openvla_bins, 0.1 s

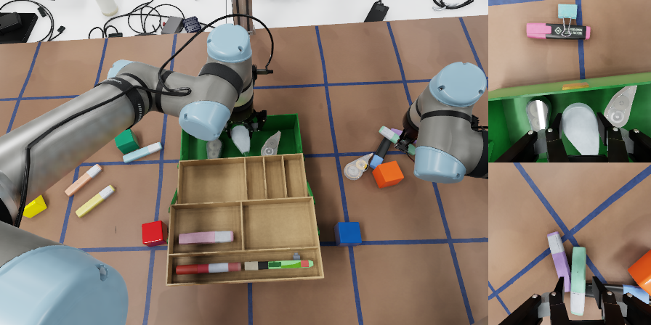R 419 -65 819, 20 21 96, -56 83 -7, 41. L -10 -76 824, 5 41 91, 100 2 -7, 49. Camera 793, -5 -41 -91

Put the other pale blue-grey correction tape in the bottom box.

128 128 130 128 128 128 118 128 130 132 128 128 128 27
